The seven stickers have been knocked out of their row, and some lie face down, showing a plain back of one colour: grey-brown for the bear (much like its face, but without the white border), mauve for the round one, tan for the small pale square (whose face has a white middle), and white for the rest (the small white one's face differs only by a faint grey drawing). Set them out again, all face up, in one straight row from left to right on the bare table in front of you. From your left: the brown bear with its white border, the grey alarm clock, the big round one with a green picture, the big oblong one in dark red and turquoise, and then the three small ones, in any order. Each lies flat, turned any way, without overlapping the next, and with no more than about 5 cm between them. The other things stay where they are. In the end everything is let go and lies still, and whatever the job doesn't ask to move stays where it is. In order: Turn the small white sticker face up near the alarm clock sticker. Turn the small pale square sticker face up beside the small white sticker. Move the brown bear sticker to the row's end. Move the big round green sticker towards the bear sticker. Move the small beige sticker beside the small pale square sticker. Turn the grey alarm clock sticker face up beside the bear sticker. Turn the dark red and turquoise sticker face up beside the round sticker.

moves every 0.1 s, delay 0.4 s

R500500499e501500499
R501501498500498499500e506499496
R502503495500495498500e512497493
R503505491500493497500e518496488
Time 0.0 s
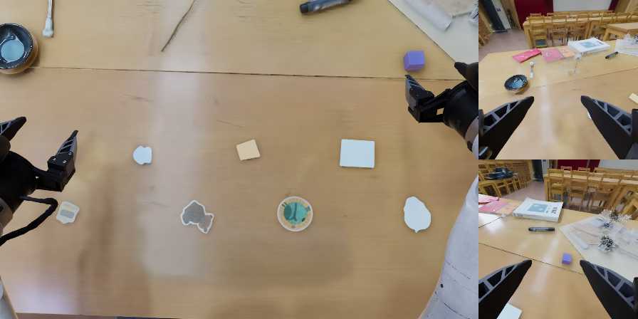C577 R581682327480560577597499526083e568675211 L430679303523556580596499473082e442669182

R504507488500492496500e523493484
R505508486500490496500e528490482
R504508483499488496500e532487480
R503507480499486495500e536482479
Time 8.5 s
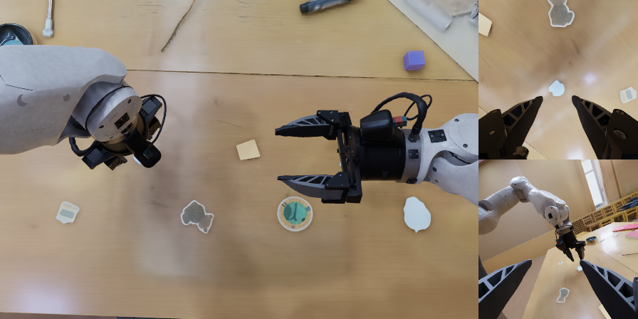C577 R517664287400501500500542591083e615602250 L458704301498600497430496428052e420580268

L501503500
L502505500500499500500
L502505500
L501505500
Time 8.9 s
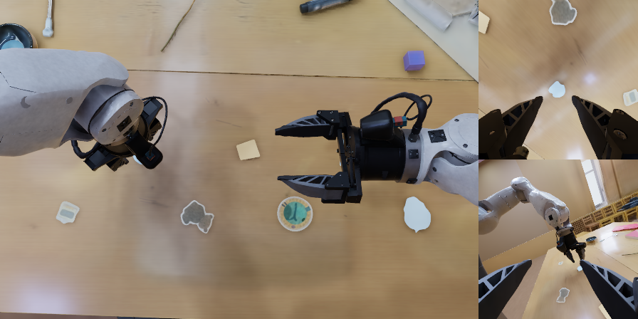C577 R517664287400501500500542591083e615602250 L458706301498600498431497427052e420581269

L501503501
L501503500
L501504501
L501505500
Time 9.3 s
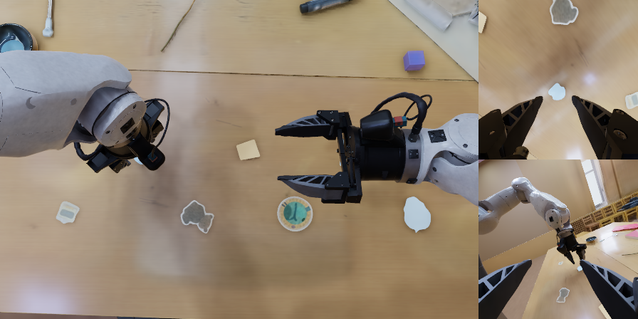C577 R517664287400501500500542591083e615602250 L459708301498600498432497427052e421583270

L501505501
L501503501
L500503501
L500504501
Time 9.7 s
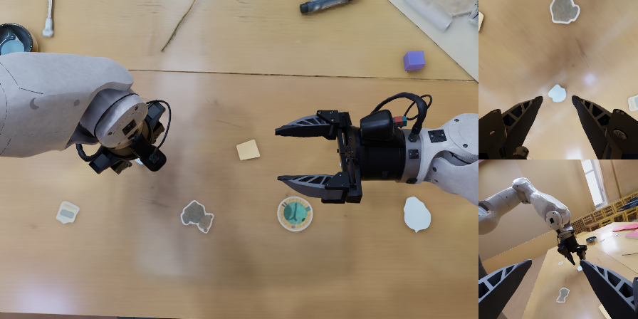C577 R517664287400501500500542591083e615602250 L459709301498600498432497427052e421584270

L500505500
L501505500
L500504501
L500504501
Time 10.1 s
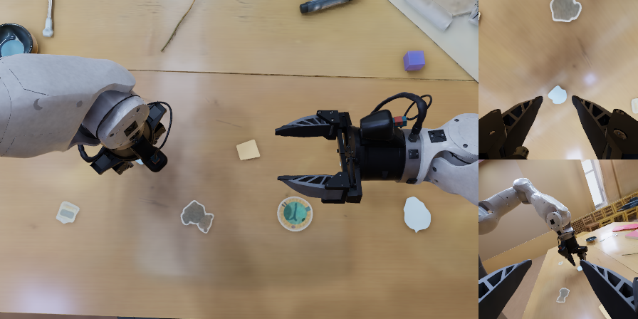C577 R517664287400501500500542591083e615602250 L459711301498600498432497427052e421585271

L501504501
L501503500e506498503
L500502501e507497503
L499502501
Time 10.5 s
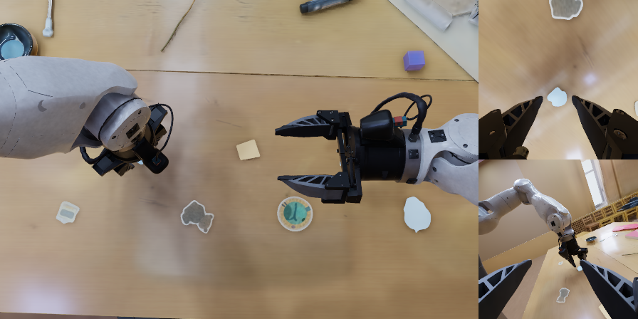C577 R517664287400501500500542591083e615602250 L459713301498600498432497427052e422586272

L499503501
L499504501
L499504500
L500503500
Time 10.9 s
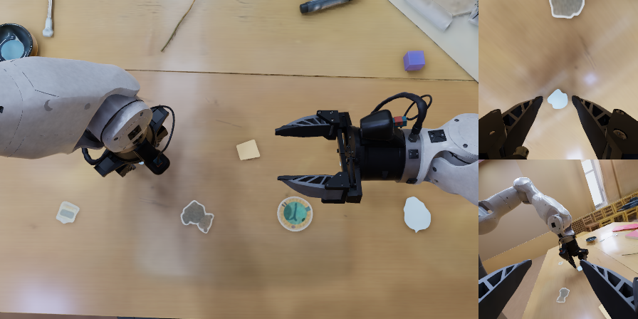C577 R517664287400501500500542591083e615602250 L460714300498600498432497427052e424586272

L500503500
L499503501
L500500500
L500500500
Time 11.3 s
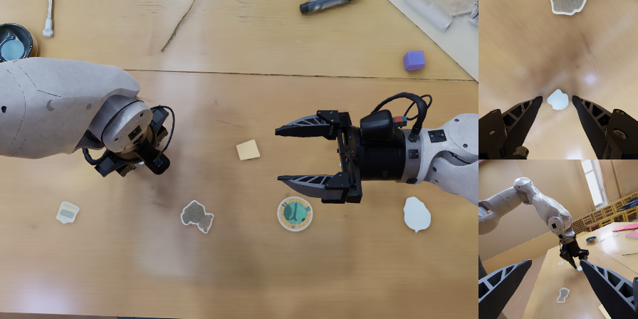C577 R517664287400501500500542591083e615602250 L460715300498600498432497427052e424586273

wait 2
L499501499
L499502499
L499502499
L499502499
L499502499
L499502499
L499502499
L499502499
L499502499
L499502499
L499502499500500500474
L499502499500500500474
L498502498499500500485
L498500499499500500492
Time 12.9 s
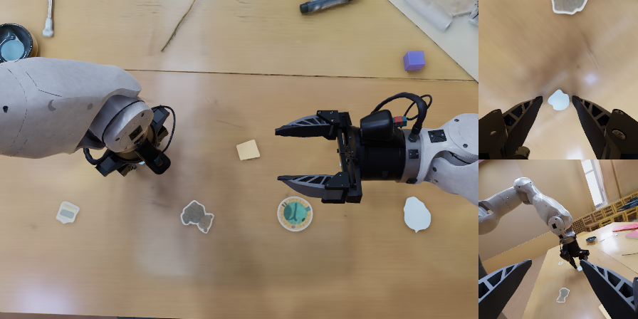C577 R517664287400501500500542591083e615602250 L460715301498600498432497427051e424587273

L498499500500500500492
L499499500500499500492
hold
hold
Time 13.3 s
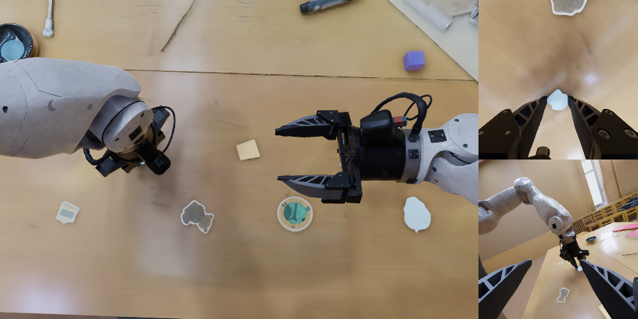C577 R517664287400501500500542591083e615602250 L460715301498600498432497427034e424587273

hold
hold
R500500500500500501477 L505487500
R501500500500500501477 L511474499
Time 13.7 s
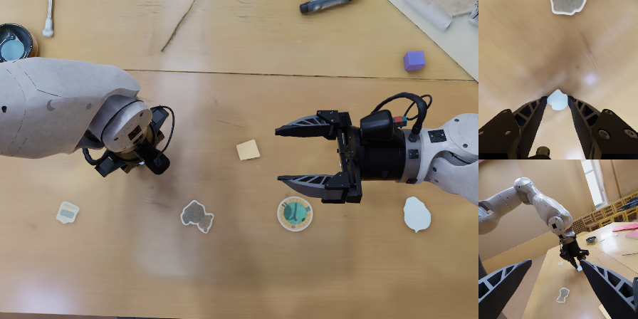C577 R517664287400501500500542591083e615602250 L460715300498600497432497427034e424586273

R501500500500500500487 L520469498501503493490
Re492490510 L525472495501505487490
Re490488512 L517481496501503490490
R501501499 L517484497501504488490
L520483496502505484490
